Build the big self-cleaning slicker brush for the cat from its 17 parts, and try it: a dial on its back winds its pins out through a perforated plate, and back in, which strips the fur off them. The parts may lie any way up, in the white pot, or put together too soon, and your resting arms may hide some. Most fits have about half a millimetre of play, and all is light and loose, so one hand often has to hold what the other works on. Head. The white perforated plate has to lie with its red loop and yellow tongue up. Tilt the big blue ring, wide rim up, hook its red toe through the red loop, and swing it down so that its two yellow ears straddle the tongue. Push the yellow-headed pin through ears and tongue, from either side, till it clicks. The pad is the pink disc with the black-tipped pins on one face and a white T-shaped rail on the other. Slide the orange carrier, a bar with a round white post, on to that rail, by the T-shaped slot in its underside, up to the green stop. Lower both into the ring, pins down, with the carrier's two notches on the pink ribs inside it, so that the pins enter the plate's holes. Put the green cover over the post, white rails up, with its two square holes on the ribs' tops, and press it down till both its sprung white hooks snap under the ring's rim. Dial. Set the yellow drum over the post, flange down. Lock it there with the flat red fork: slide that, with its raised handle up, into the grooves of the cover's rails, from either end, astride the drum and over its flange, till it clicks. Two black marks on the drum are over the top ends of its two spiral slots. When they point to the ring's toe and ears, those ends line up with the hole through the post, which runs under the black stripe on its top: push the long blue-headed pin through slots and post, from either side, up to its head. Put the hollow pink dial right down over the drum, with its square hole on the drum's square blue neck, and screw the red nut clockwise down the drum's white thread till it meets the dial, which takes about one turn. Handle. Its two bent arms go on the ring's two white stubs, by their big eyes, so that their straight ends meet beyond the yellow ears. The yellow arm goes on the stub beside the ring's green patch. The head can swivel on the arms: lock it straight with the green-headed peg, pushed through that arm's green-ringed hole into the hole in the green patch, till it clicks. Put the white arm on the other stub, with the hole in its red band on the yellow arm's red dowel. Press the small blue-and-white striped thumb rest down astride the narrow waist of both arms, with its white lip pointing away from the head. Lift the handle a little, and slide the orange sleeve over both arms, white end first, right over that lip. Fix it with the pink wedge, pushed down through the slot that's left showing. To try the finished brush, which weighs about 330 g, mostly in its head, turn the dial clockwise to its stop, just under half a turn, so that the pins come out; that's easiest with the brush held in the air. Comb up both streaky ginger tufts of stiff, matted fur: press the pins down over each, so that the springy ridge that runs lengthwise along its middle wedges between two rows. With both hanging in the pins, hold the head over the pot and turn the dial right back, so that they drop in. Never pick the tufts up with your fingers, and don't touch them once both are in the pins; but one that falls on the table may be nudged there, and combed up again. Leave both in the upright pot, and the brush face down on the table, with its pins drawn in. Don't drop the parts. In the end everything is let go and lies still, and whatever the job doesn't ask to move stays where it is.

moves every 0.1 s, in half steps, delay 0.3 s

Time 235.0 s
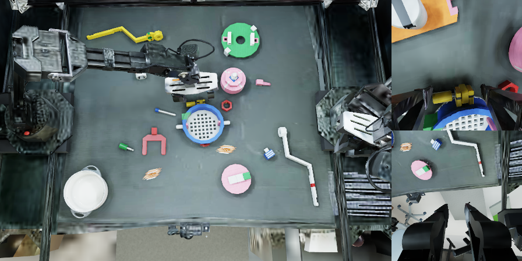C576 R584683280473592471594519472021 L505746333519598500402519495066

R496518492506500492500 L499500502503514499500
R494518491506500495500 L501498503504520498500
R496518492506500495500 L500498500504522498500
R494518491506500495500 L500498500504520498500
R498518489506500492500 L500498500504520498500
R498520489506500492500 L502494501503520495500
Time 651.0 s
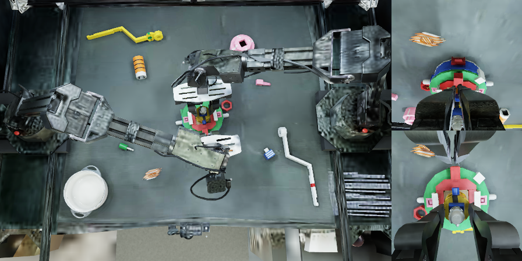C576 R509727317503598481401500488033 L512729301493591541598499519000

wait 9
R500466500500500500534 L498478479
R502434501500500500534 L496454463499498497500
R501422523501498503521 L474446453495486494500
R504418547501496506500 L454452451491476489500
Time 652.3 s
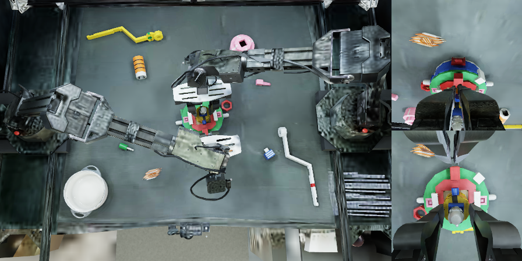C576 R508727317503598481401501488046 L512728301493591541598499519000

R505432549501496506500 L454456468491478489500
R510458570501498506500 L455464484492480490500
R515480581501494506500 L453472494491478492500
R518488590501494506500 L451474498492474490500
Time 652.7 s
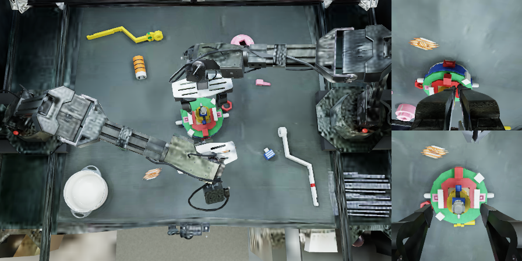C576 R510718320506598481401503484066 L506722292493593537595496529000

R514488568 L465478498495484494500
R519492567502498501500 L465482498495484494500
R523500572502494501500 L460484499493480493500
R528504583501492503500 L453480501492476490500
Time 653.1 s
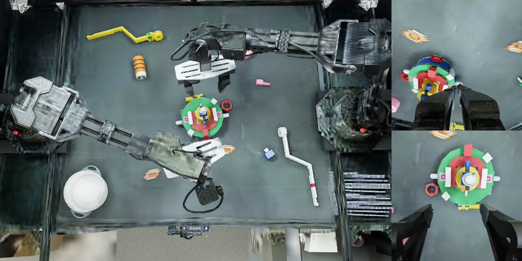C576 R512718332505598481402501481066 L498718291493594532590493542000

R524504568 L467482502493484493500
R528506565500498500500 L466486503495484494500
R537510567499494497500 L462486503493480493500
R542514573497492498500 L455484505492474490500
